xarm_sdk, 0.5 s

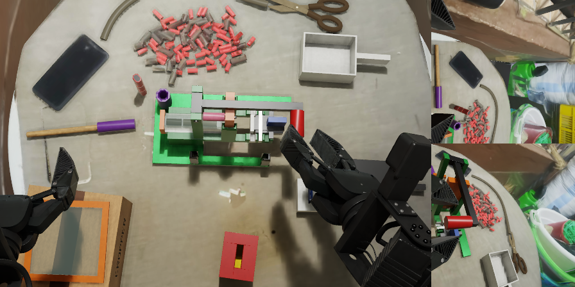R 321 -167 207, 78 17 -61, -20 -84 -50, 46. L 379 219 251, 82 -14 -55, -16 -99 2, 108. Camera 176 -3 1005, 20 -4 -98, -20 -98 0
right.set_servo_cartesian([321.1, -167.0, 206.7, -140.7, -38.4, -40.5])
right.set_gripper_position(359)
left.set_servo_cartesian([378.9, 219.1, 251.1, 178.2, -56.3, -7.6])
left.set_gripper_position(850)

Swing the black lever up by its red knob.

right.set_servo_cartesian([342.2, -161.1, 191.2, -140.1, -38.2, -40.7])
right.set_gripper_position(127)
